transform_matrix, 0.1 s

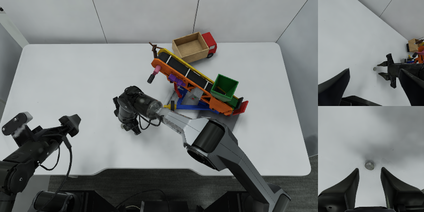R 284 142 44, 0 24 -97, -80 -58 -14, 38. L 197 271 258, 69 -11 -72, 34 -82 45, 90. Camera 2 -3 847, 40 2 -92, 1 -100 -2
right matrix: 0.594 -0.804 0.001 0.284 -0.782 -0.577 0.235 0.142 -0.189 -0.140 -0.972 0.044; gripper: 0.038
left matrix: 0.636 0.345 0.690 0.197 0.560 -0.821 -0.106 0.271 0.530 0.454 -0.716 0.258; gripper: 0.090

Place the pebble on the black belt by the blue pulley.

right matrix: 0.602 -0.799 0.002 0.283 -0.774 -0.582 0.250 0.146 -0.199 -0.152 -0.968 0.031; gripper: 0.037
left matrix: 0.636 0.345 0.690 0.196 0.560 -0.821 -0.106 0.271 0.531 0.454 -0.716 0.257
